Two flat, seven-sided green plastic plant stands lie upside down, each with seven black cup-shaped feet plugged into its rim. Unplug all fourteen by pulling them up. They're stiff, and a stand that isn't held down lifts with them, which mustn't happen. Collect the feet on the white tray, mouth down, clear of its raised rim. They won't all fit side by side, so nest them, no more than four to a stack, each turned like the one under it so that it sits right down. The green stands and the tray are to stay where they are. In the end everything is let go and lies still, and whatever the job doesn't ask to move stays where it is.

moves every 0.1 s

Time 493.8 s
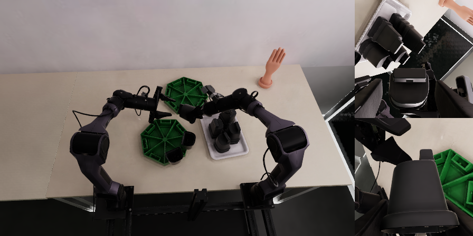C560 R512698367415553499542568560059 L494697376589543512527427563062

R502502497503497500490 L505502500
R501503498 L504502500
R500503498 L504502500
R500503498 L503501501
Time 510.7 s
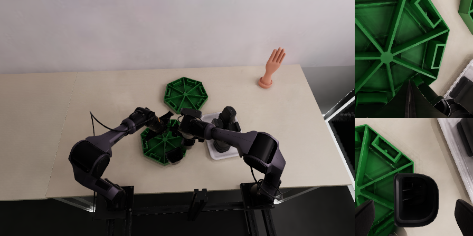C560 R512722354506596528597501478089 L485725361529593521567464565000

R501502500 L497500496
L497500496
L498500497
L498500498
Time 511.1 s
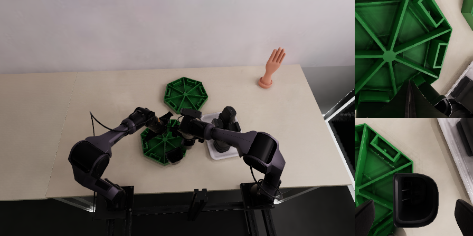C560 R512723354506596528597500478089 L484725360529594520567465566000

hold
hold
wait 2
L500506500
R500500500499500499500 L500512500
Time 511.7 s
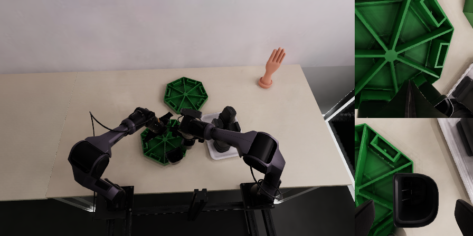C560 R513723354506596528597500478089 L484726360528594519567466566000

L499524501
L499534503
R499503501 L500538503
R500509501 L502536503
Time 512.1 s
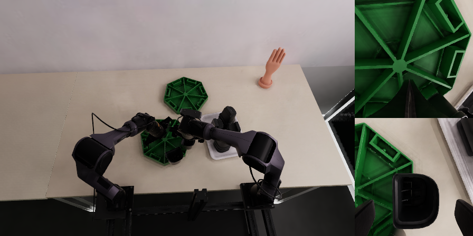C560 R512724354507596527597500478089 L483735359527594519567467566000

R500518502 L503529503
R501526501 L502525504
R501527501 L502520503
R501525501 L502517503
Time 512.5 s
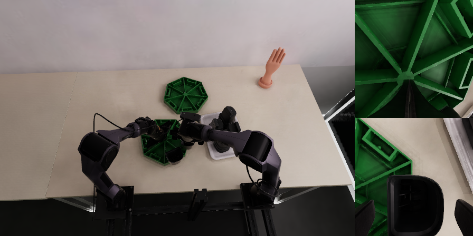C560 R513731354507596526598499478089 L483743359528594519567466566000

R500519501 L502515502
R500514500 L502514502
R500509500 L501514500499501500500
R500505500 L500515498
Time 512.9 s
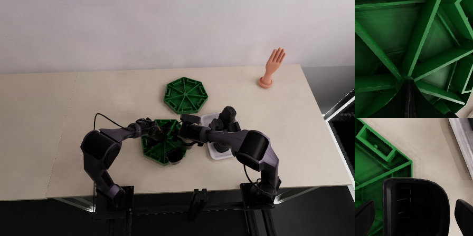C560 R513735354507596527597499478089 L484745360529593521567465565000

R500502500 L497520492495501502500
L495525487493501504500
R501502499501500500480 L491531477489501506500
R501502499501500500480 L488536469485501508500
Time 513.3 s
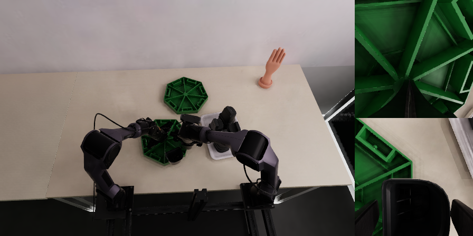C560 R513735354507596527597499478076 L484745360530593521567464565000

R500501499500500500490 L487535469485501508500
R499499499500500500475 L488531473487501507500
R499499500500500500476 L489531473488501507500
R499499500500500500486 L489531473488501507500
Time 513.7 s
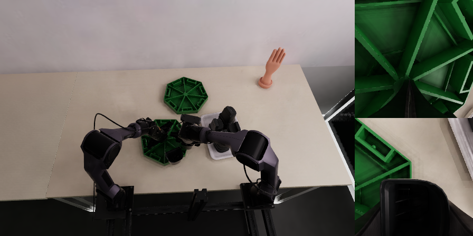C560 R513736354507596527597499477060 L484745360530593521567464565000

R499499500500500500487 L489531474488501507500
R499499500500500500487 L489531473488501507500
R499495500 L489531473488501507500
R499492500501500501490 L489531473488501507500
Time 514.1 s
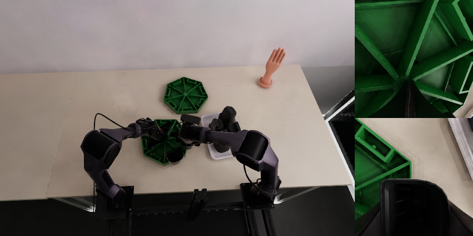C560 R513736354507596527597499477060 L484745361530593521566464566000

R500486501502500502490 L489531473488502507500
R500482501502500502490 L489531473488502507500
R500479501502499503490 L489531473488502507500
R500479500502499503490 L489531473488502507500
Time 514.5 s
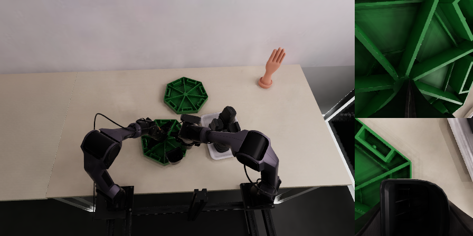C560 R513735354507596528597500478060 L484745361530593521566464566000

R500478500502500503490 L489531473488502507500
R500478501502500503490 L488531473488502507500
R500477501503499503490 L488531473488502507500
R501476501503499503490 L488531473488502507500
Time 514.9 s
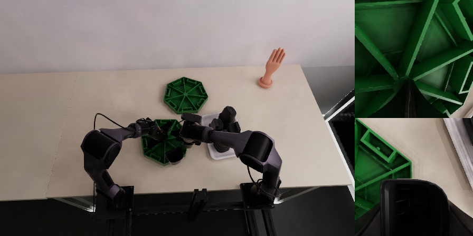C560 R513731354505596529597502477060 L484745361530593521566464566000

R500479501502499503490 L488531473488502507500
R501486501 L488531473488502507500
R502490501 L488531473488502507500
R502492501 L488531473488502507500
